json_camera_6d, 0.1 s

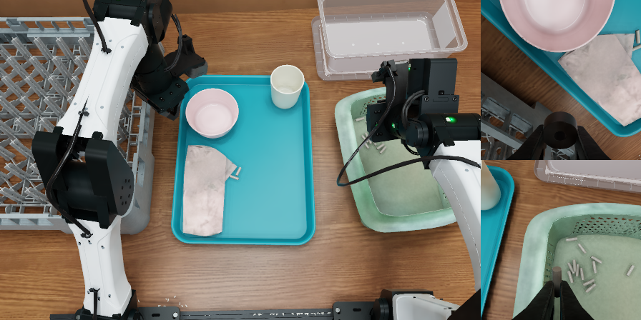R 263 -87 774, -6 -22 97, 99 -16 2, 5. L -137 -97 801, 12 47 87, 71 57 -41, 21. Camera 868, -1 -36 -93
{"right": {"position": [0.263, -0.087, 0.774], "rotation": [-0.148, -0.962, -0.228, 0.987, -0.157, 0.022], "gripper": 0.005}, "left": {"position": [-0.137, -0.097, 0.801], "rotation": [0.692, -0.671, 0.266, 0.711, 0.571, -0.411], "gripper": 0.021}}

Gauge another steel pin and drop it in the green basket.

{"right": {"position": [0.296, -0.075, 0.797], "rotation": [-0.134, -0.986, -0.097, 0.990, -0.129, -0.054], "gripper": 0.018}, "left": {"position": [-0.137, -0.097, 0.801], "rotation": [0.692, -0.671, 0.265, 0.711, 0.570, -0.411], "gripper": 0.000}}
